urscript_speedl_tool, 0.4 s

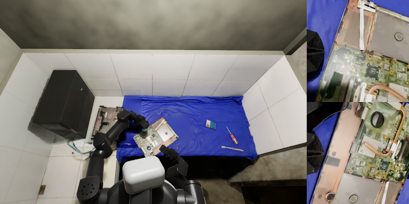R 102 1319 237, -23 87 43, 60 -22 77, 0. L -61 1318 460, 41 91 2, -58 28 -76, 0. Camera 1343, 0 88 47, 100 0 0

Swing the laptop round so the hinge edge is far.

speedl(in_tool([0.009, 0.002, 0.028, 0.00, 0.00, -0.01]), a=5) # right
rq_move(255) # right
speedl(in_tool([0.013, 0.010, 0.025, 0.00, 0.00, 0.00]), a=5) # left
rq_move(255) # left
